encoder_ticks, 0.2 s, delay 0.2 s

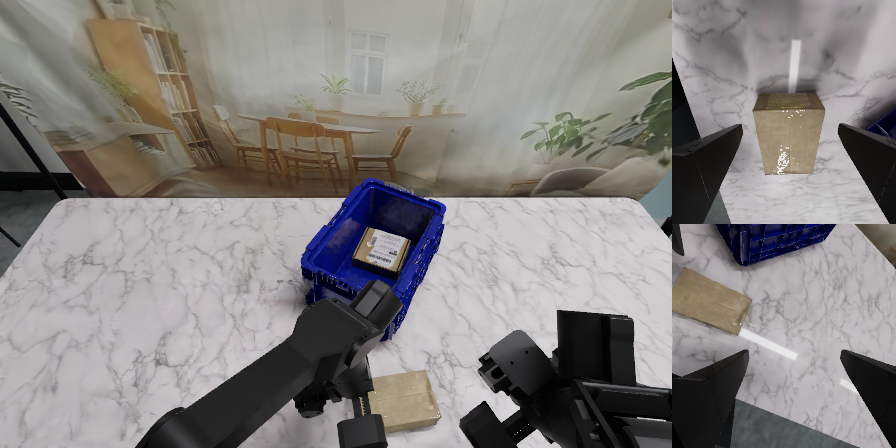R joints -4 63 62 -57 0 -38, 274 -245 200, 53 -4 -85, 47 -82 33, 86. L joints -38 111 88 -57 8 -138, 299 -48 83, 3 -21 -98, 99 15 0, 86. Camera 87 -10 707, 69 1 -73, 2 -100 0
2002,2767,2751,1404,2048,1610,86,1611,3315,3045,1398,2142,478,86

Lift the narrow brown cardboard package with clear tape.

2002,2767,2751,1404,2048,1610,86,1599,3334,3051,1414,2139,463,86
